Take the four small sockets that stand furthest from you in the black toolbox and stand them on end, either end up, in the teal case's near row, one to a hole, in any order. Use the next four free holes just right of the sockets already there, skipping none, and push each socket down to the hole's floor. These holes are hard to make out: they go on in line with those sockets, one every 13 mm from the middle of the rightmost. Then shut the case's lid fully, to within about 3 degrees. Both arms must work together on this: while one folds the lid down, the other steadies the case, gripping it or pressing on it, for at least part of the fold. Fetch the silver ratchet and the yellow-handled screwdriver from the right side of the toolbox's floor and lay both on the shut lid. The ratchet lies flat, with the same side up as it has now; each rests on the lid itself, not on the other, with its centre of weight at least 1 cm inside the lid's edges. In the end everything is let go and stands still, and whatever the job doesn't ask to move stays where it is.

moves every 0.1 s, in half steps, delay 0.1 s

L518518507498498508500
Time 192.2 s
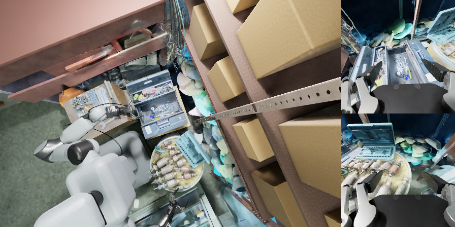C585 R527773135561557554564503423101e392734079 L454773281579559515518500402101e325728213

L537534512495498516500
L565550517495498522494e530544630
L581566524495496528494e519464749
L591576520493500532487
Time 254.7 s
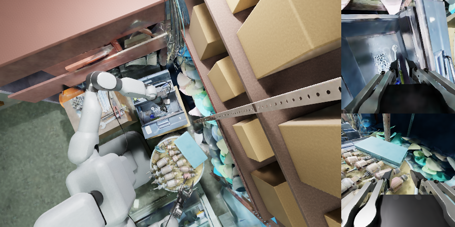C585 R538781155549553569585486450049e423736060 L493827280531588464511459409019e417685305

L509596488
L506580490
L504544496
L504514500
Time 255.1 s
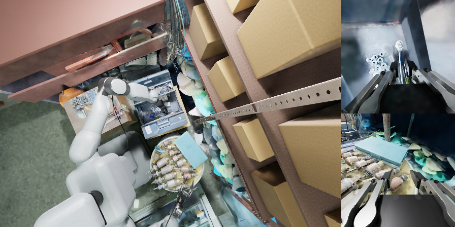C585 R538781155549553569585486450049e423736060 L494842278530588464511459409019e423697303

L508498502
L508498498
L506498498
L506498498
L506498498
L506498498
L506498498
L506498498
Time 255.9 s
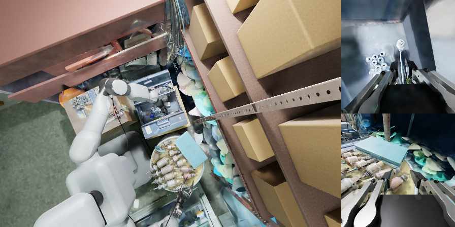C585 R538781155549553569585486450049e423736060 L494843278531588464511459409019e423698302

hold
hold
hold
L506508498500502500500
L508518494500506500500
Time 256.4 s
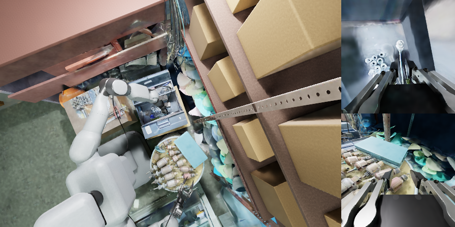C585 R538781155549553569585486450049e423736060 L495843278531588463511459410019e425699302

L506524492
L504526496
L502520496
L502516496
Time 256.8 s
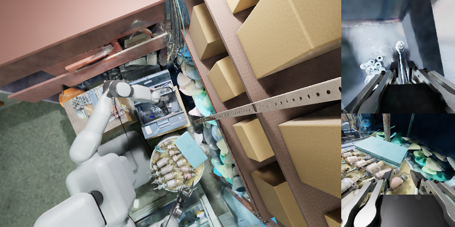C585 R538781155549553569585486450049e423736060 L496847277530588463509459409019e427702300

L502512496
L502510496
L500508498500500500482
L500508498500500500482
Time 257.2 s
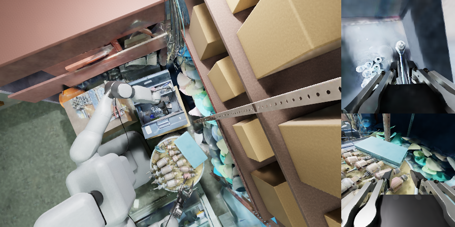C585 R538781155549553569585486450049e423736060 L497849276530588463509459409015e429703300

L500506498500500500490
L500506500502500500493
L496488502502498500493
L492470506502498500493
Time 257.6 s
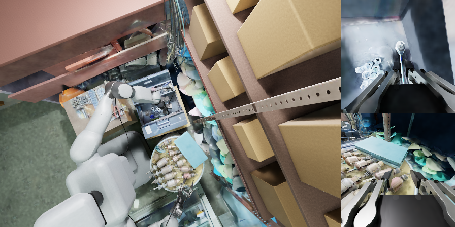C585 R538781155549553569585486450049e423736060 L497849276530588463509459409008e427702300

L490450510500496500493
L489444512500496502493e451466522
L487448511498492500493e445472519
L493450512498488498493
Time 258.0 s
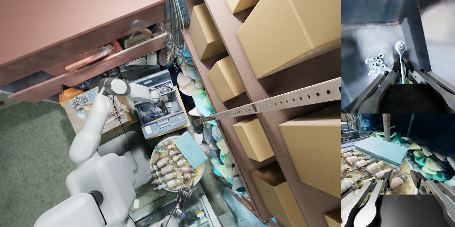C585 R538781155549553569585486450049e423736060 L495839278531588465513459410008e421697303

L494472506500494500493
L500488498
hold
hold
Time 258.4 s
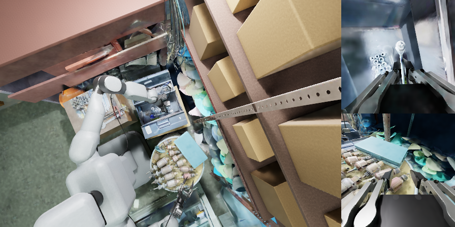C585 R538781155549553569585486450049e423736060 L495835279533588465515459410008e416694305

hold
L492472510500492500493
L485446519500484500493
L483410523498480500493
L485384517498480500493
